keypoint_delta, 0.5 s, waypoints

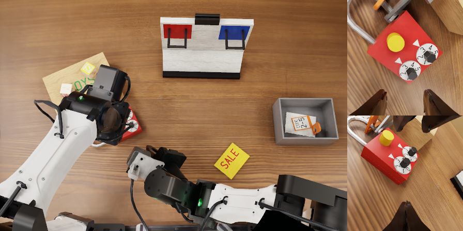R -65 819 196, -47 50 73, 51 -53 68, 0. L -147 800 258, 4 97 22, 29 -23 93, 32. Camera 910, -1 94 33, 100 1 0

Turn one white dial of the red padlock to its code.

R428511507499501496495498496 L527506539480516453502495455
